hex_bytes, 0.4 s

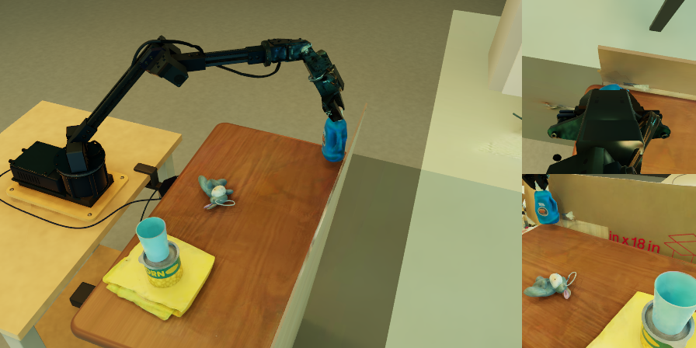R 162 593 859, 50 86 -10, -19 0 -98, 23. Camera 730, 0 67 74, 100 0 0

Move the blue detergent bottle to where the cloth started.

8047FF805800800800C21
